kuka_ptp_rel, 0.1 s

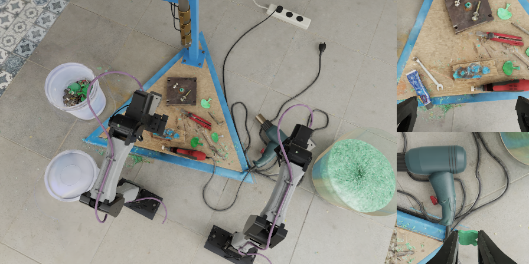R joints 0 107 106 -75 10 25, 401 -258 227, 24 -16 -96, -45 -89 4, 16. L joints 5 78 95 -80 -2 -1, 288 263 318, 43 7 -90, 12 -99 -2, 89. Camera 77 -31 1291, 23 11 -97, 44 -90 0

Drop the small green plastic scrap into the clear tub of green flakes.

R: PTP_REL {A1 -1.89, A2 0.16, A3 1.16, A4 0.27, A5 -0.14, A6 -1.26}
R: GRIP(0.0)
L: GRIP(89.6)
